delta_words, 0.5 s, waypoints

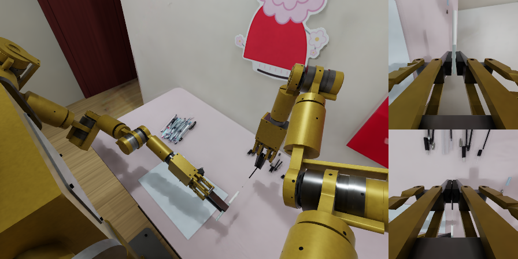R 245 659 430, 0 100 -1, 76 -1 -65, 2. L 92 667 270, 74 25 -63, 19 -97 -16, 8. Camera 764, 0 74 68, 100 0 0

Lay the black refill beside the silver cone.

R right 41 down 19 near 17 tipaway 1 tipleft 1 close 2 L right 2 up 5 near 2 tipaway 0 close 8
